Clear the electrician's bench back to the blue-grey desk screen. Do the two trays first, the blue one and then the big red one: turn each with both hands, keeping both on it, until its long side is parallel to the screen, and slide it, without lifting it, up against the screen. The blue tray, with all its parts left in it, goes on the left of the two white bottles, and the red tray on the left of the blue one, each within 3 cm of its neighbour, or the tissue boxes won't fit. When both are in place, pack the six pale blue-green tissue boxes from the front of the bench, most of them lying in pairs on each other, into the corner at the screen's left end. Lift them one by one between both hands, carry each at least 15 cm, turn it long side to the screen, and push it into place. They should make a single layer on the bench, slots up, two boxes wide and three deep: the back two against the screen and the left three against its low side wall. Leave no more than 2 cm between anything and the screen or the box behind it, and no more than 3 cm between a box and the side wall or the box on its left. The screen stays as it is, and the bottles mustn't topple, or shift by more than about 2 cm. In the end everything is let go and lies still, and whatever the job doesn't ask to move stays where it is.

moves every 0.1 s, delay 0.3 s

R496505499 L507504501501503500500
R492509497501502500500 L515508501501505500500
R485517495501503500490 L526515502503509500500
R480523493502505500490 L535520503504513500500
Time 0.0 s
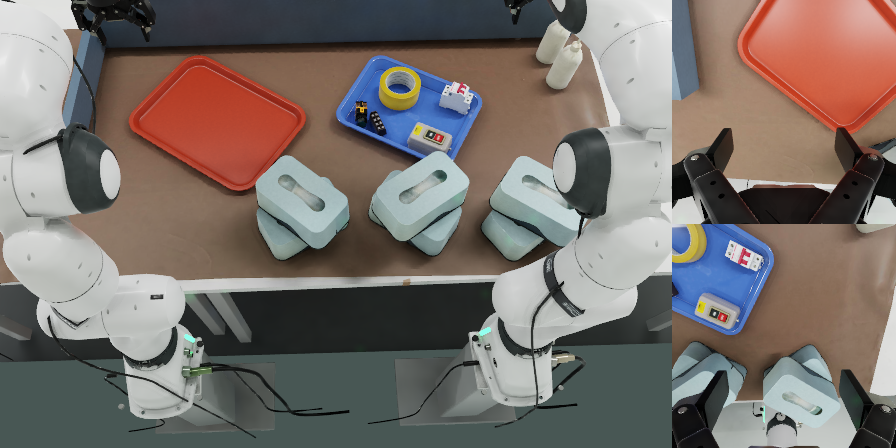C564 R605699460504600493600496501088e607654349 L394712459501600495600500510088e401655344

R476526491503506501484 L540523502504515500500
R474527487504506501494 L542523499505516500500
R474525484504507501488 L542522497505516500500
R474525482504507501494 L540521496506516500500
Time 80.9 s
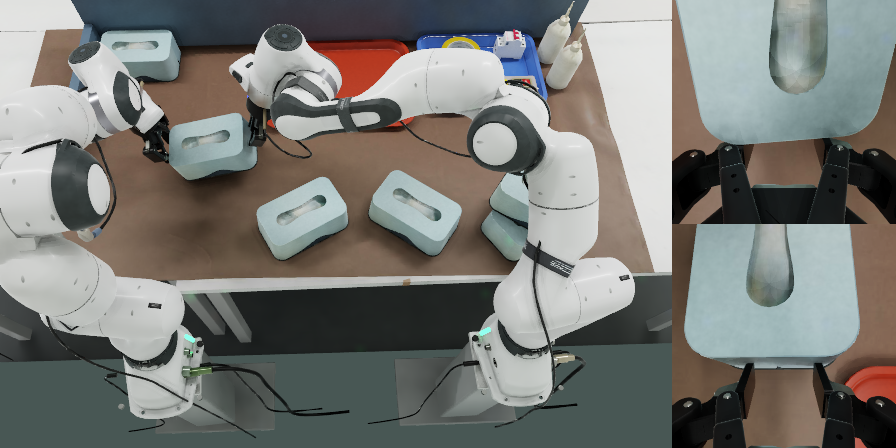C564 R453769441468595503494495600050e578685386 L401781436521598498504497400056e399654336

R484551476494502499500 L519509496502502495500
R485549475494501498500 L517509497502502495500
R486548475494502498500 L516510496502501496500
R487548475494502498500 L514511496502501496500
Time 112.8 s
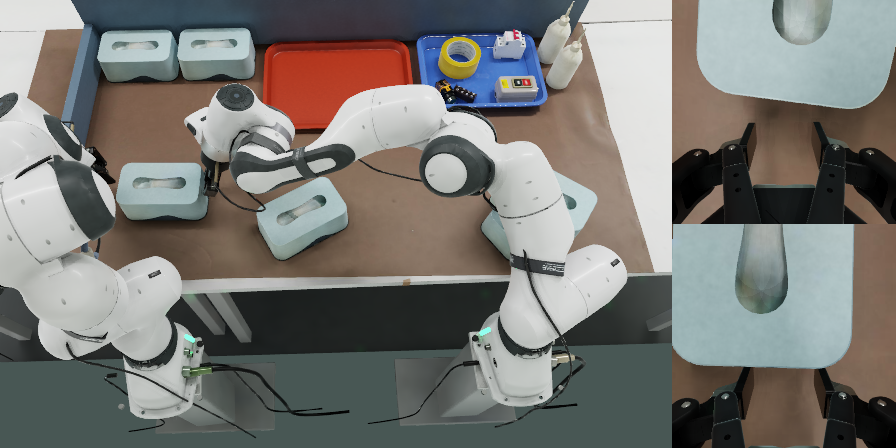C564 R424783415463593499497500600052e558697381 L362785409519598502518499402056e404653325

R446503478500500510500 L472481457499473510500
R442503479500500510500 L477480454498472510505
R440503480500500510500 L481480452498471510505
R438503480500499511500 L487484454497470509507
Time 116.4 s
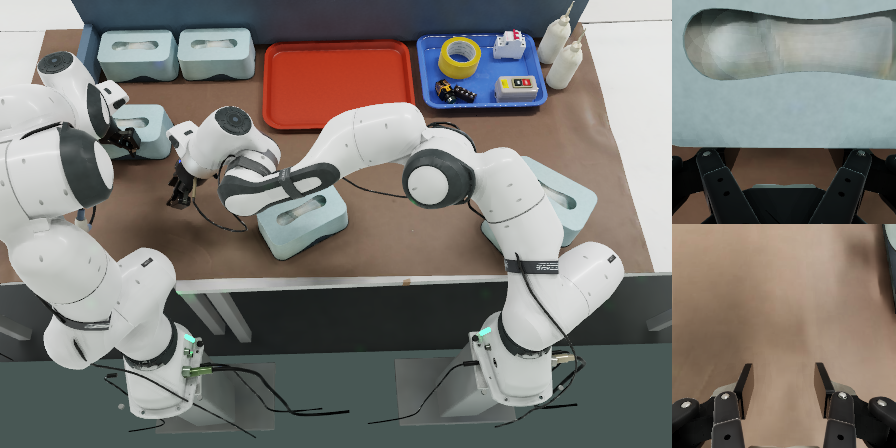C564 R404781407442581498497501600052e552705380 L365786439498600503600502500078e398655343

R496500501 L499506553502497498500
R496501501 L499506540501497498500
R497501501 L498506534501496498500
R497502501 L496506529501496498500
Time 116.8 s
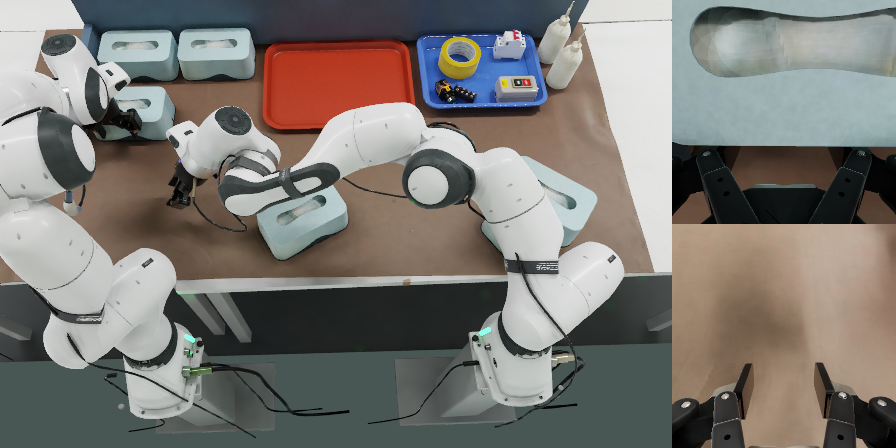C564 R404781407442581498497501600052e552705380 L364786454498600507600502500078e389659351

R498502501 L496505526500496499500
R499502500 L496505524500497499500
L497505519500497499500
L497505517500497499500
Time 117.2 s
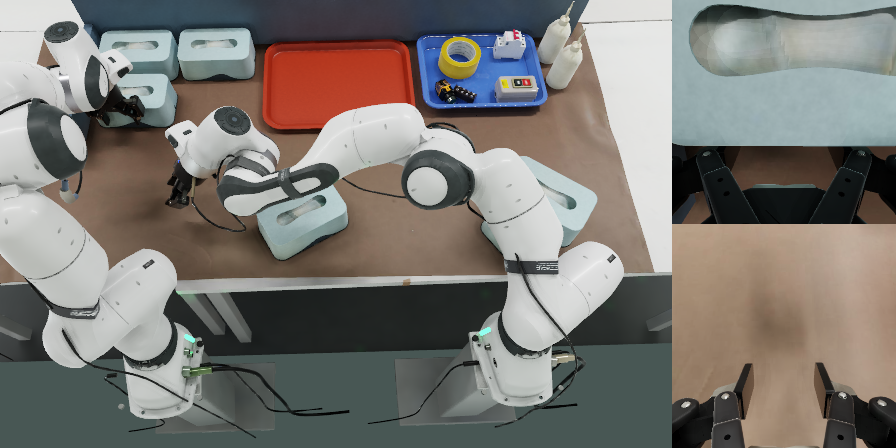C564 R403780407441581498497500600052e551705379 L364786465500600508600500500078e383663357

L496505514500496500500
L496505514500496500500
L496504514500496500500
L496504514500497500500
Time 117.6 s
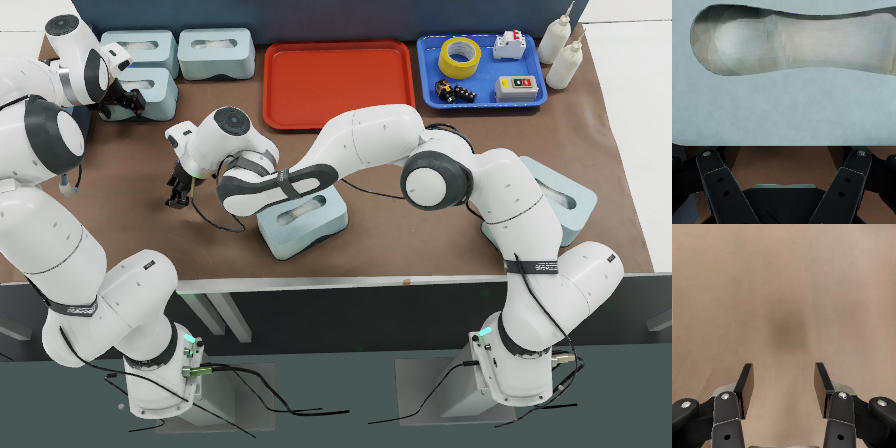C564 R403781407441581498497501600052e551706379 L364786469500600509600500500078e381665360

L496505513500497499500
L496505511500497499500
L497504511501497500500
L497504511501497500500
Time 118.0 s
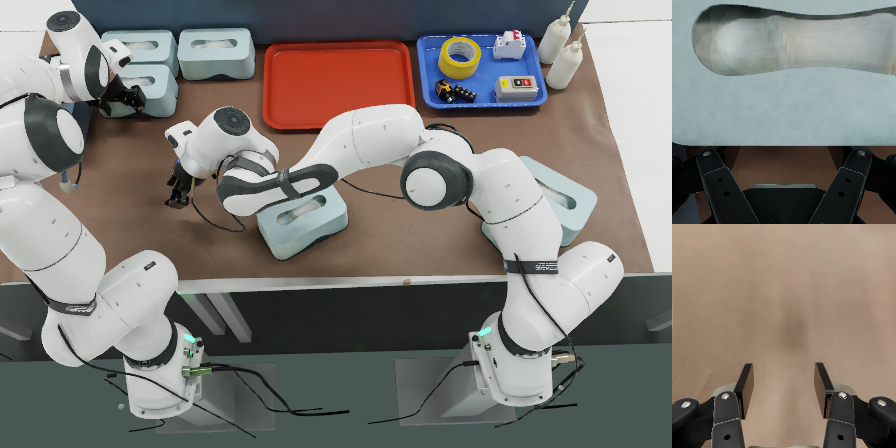C564 R403781407441581498497501600052e551706379 L364786471500600509600500501078e381665362

L497504511502497500500
L497504511502497500500
L497504511502497499500
L497503511
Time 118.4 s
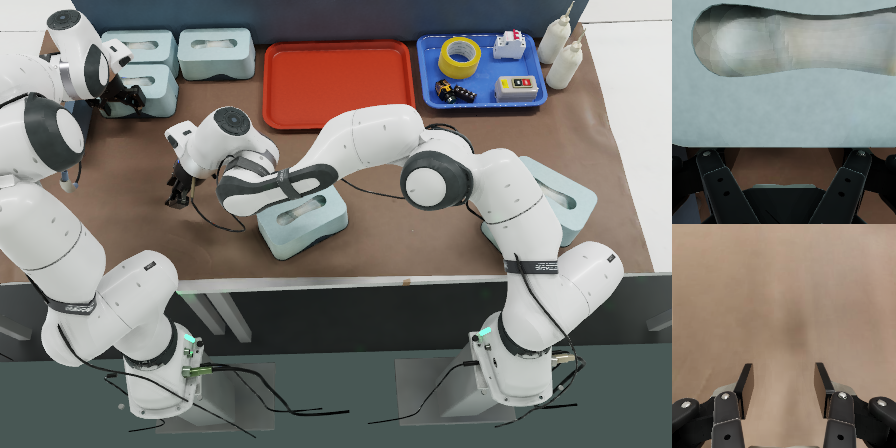C564 R403781407441581498497500600052e551706379 L364786471500600508600500501078e380666362

L498502510
L498501510
L498500510
L498500510
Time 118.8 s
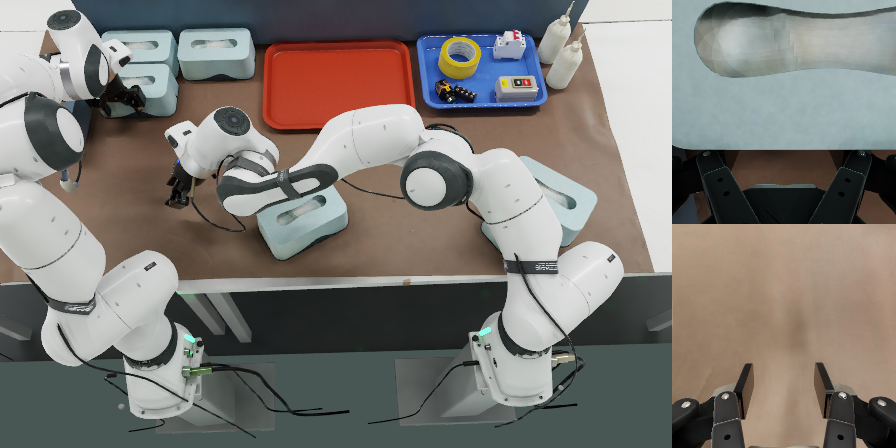C564 R403781407441581498497500600052e551706379 L363787471500600507600500502078e380666363

R507497500500499499500 L504499504502501500500
R513493500500498498500 L510498498502503500500
R523488500500497497500 L519496488502506500500
R534484499500496495500 L528493478502509500500
R543482498500495494500 L536491468502512500495
R549481496500494493500 L538487459502513500495
R552482495500494493500 L535486450501512500492
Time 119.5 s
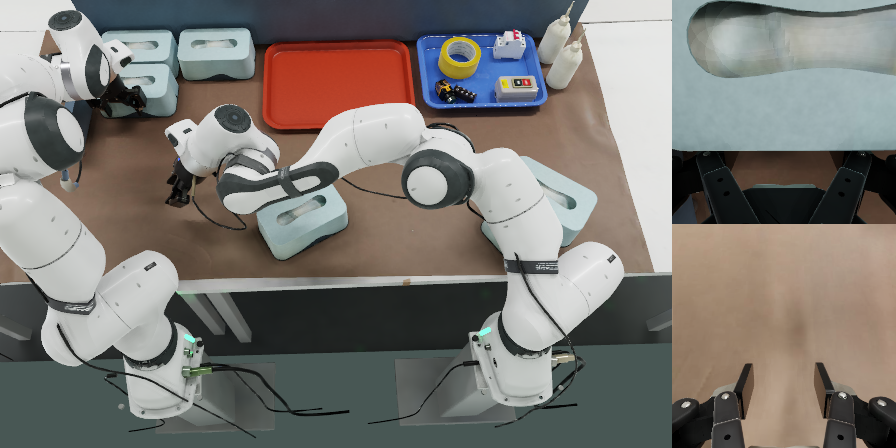C564 R403780408441581497495500600052e552705380 L365788471500600507600500501078e381666362

R553483494501495493500 L531487444500511501500
R553485494501495493500 L528488441500511501494
R553486493501495493500 L526490441500511502500
R553486493501495493500 L525491441500511502494
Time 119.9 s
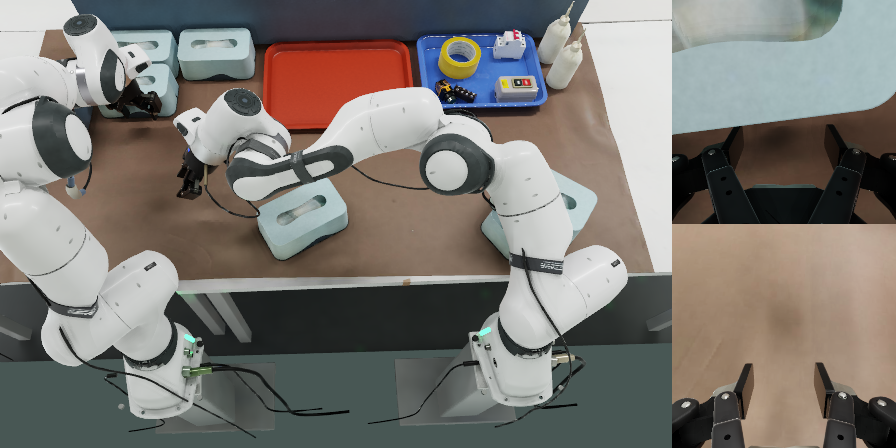C564 R412773409444583494490501599052e559697382 L377785467503600508599498488071e386662358

R552486494501495493500 L524492442500510503500
R552487495502495493500 L524492443501510503494
R553488496502495493500 L525493443501510503500
R554492496502495493500 L525493443501511503495
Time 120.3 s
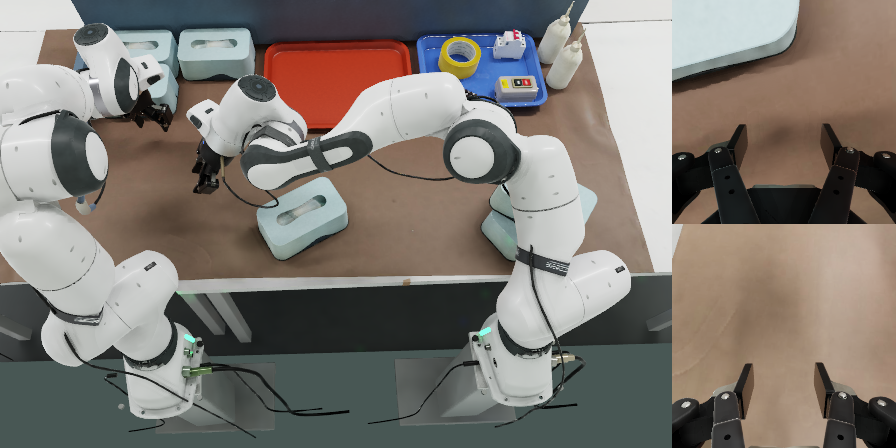C564 R423768408448585491485501599052e568689384 L387782456505600508597497477065e396657349

R555496496502496492500 L524493443501511503500
R555500497502496492500 L523493443500510503495
R555502497503496493500 L522493442500510503500
R555503497503496493500 L521493442500510503495
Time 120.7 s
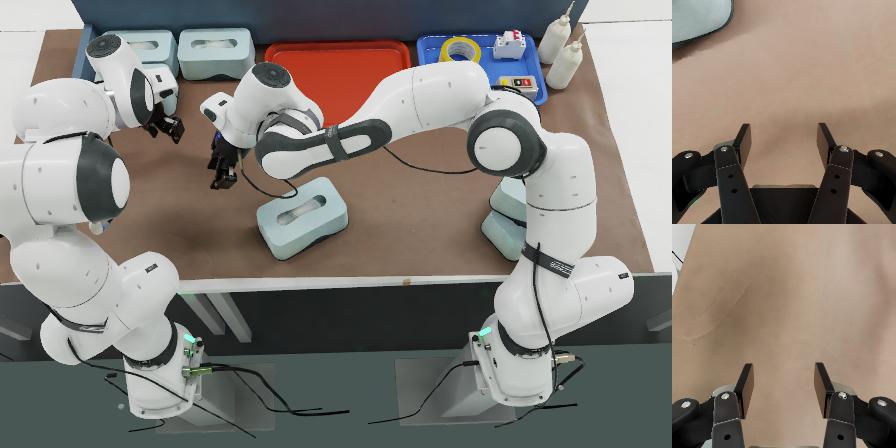C564 R434763408452587488479501598052e576683383 L398780446506600508594497466059e406655339

R556504497503496493500 L520493443500510502500
R557504498503496493500 L519494443500510502500
R557503498503496493500 L519494444500510502500
R556503499504497493500 L519494444501510502500
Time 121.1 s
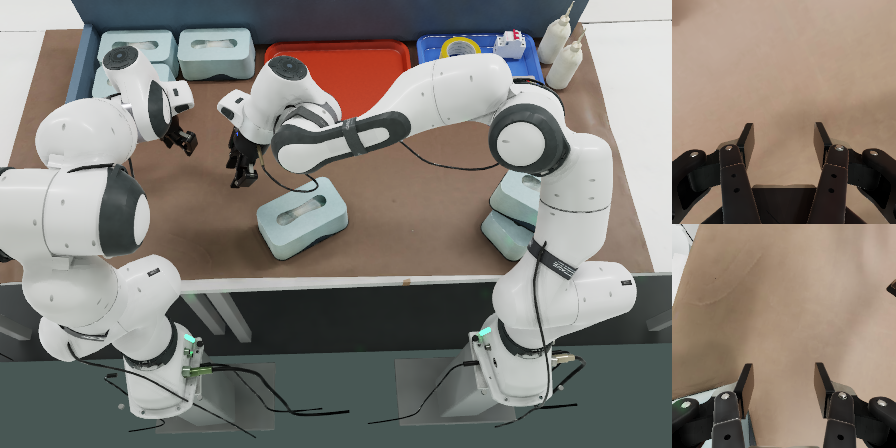C564 R445763408456589487474502596052e584677382 L408778436505600507589498455054e414654328

R556503499504497492500 L519494445501510502500
R556504499504497492500 L518495445501510501500
R556504499504497492500 L517495446501509501500
R556504499504497492500 L516496447501509501500
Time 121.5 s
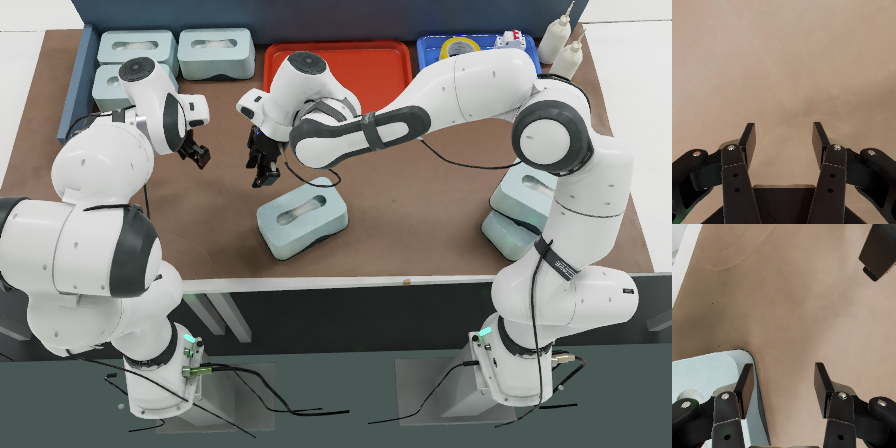C564 R457763408460590485468502595052e592673380 L418775425505600506584498445053e419655316

R556505500505497492500 L516496447501510501500
R556506500505497492500 L516497448502510501500
R556506501505497492500 L516497449502510500500
R556507501505497492500 L515497450502509500500
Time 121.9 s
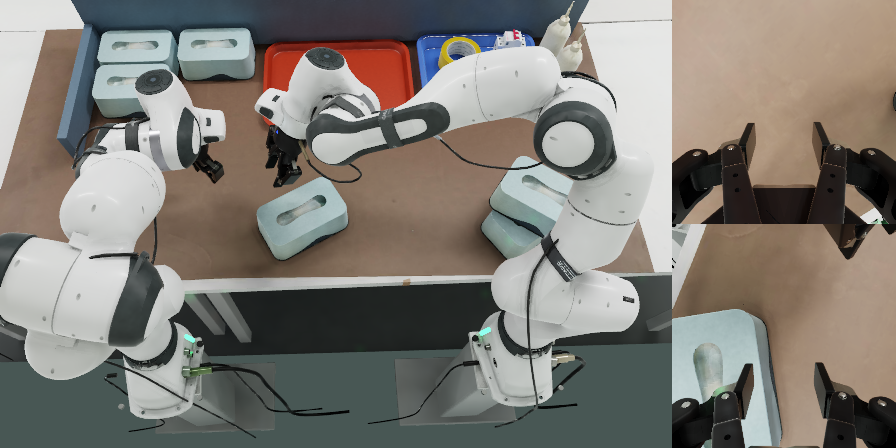C564 R471762408464592484463502593052e599668376 L430772413505600504576499435053e421658301

R556507502505497492500 L515498451502509500500
R555508502506497492500 L515498452502509500500
R554509502506497491500 L515499453502509500500
R554511502505498491500 L514500454502509500500e488534445
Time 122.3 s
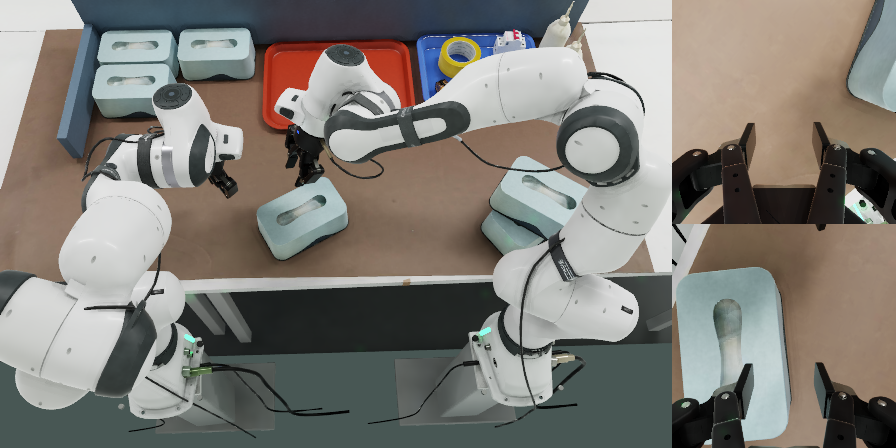C564 R481761408467593483458502591052e606664372 L439770403505600503569499428053e419662290

R551512502505498491500e518490479 L513501457502508500500e488534449
R541513504505499492500e513493484 L504504466502505500500
R536514505505499493500 L500505471503504500500
R532515505506498493500 L498506475502503500500
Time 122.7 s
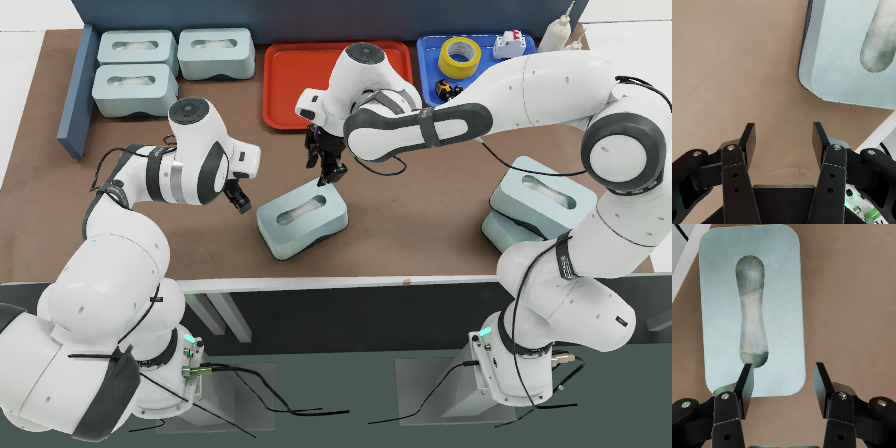C564 R495761407472595484454502589052e613662367 L450767391506600502559498419053e414666279

R530514505505498494500 L498507476502503500500
R528513505505498494500 L497508478502502500500
R523511505504499495500 L494509482
R521510505504499496500 L492509484502500500500
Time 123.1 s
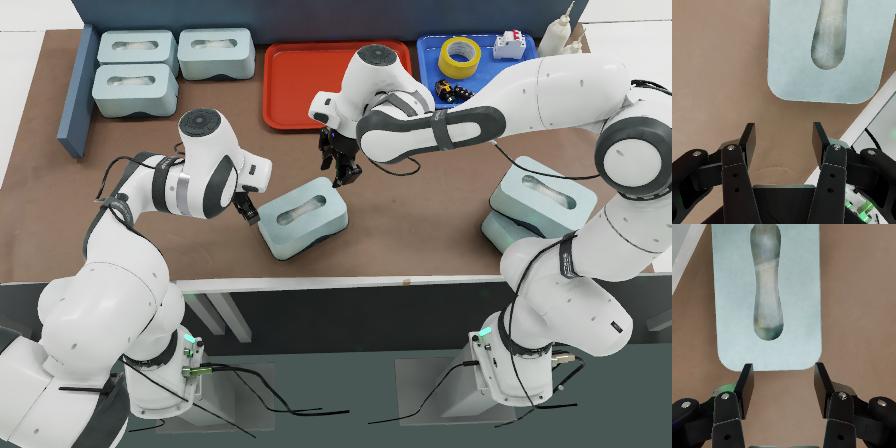C564 R501763407475596484452502588052e617661364 L454765385506600502554499416053e412670274

R519509504504499496500 L491509486
R519509504504499496500 L491509486501499500500e502523475
R519509504504499496500 L492509486501499500500e502523475
R520509504504499496500 L492508486502500501500
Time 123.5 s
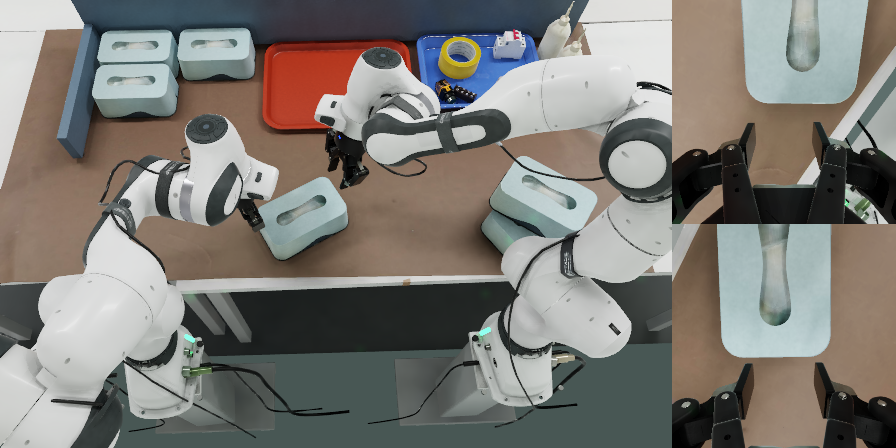C564 R505764408477596485451502587052e618660363 L457765382507600502550499414053e410671271

R519509504503499497500 L491507488
R516508504503499497500 L490507491
R514506504503500497500 L488507493
R512505503503500498500 L487508494
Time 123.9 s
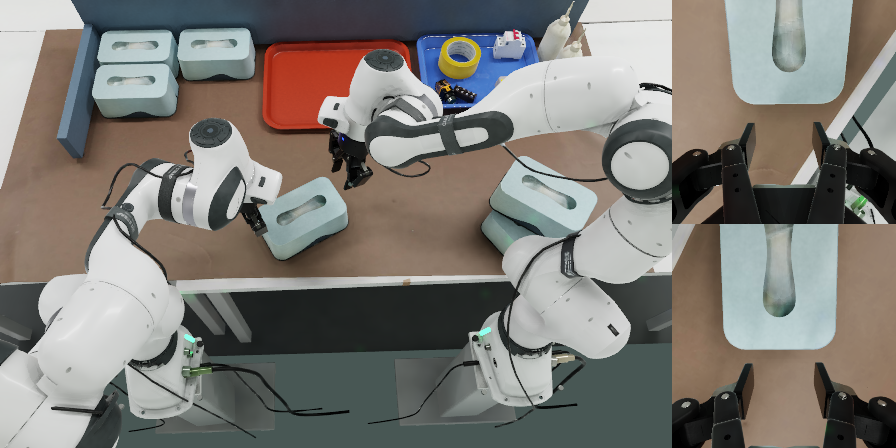C564 R507765408478597486450502587052e619660363 L459765379506600502549498413053e409672270

R511505503503500498500 L487509495
R511505503503500498500 L487509495
R509504502 L487508497
R505502501 L488504499503499500500
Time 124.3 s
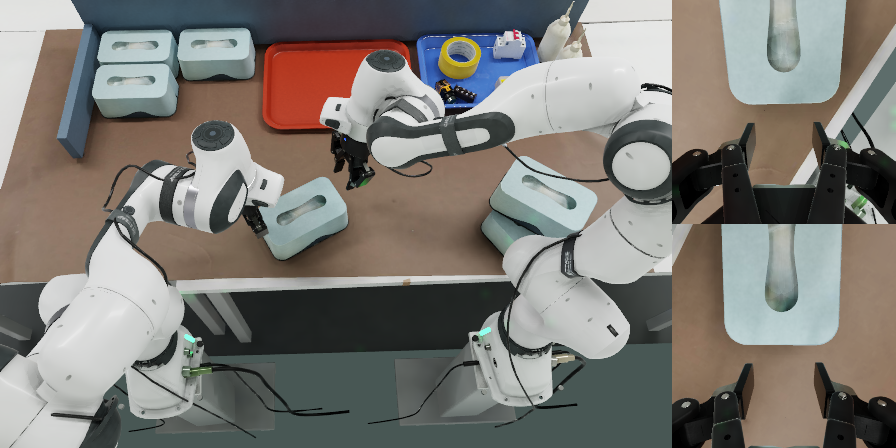C564 R508766408479597486450501586052e620660362 L459765378506600502548499412053e409673269

L492500502503499500500
R498500499 L496497503
R497499499 L499496503
R498500499 L501498502
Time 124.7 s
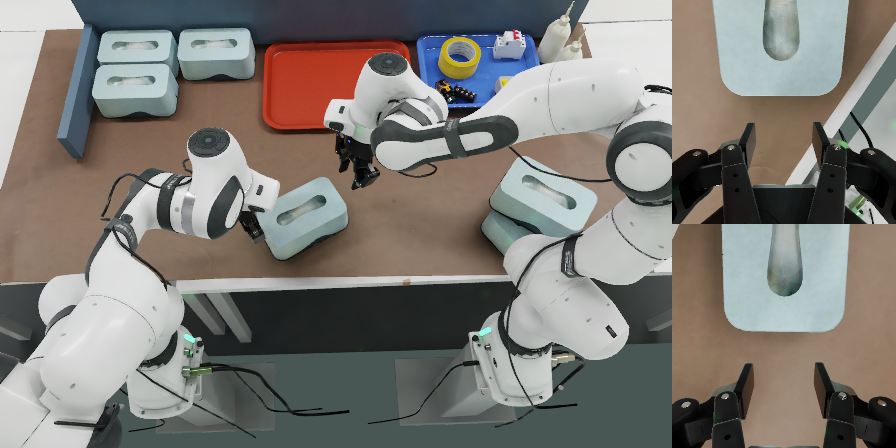C564 R511767409481598489449500586052e621660362 L457768377506600502550498413053e409676266

R498500500 L502499501
L503500500
L503500500
L503500500
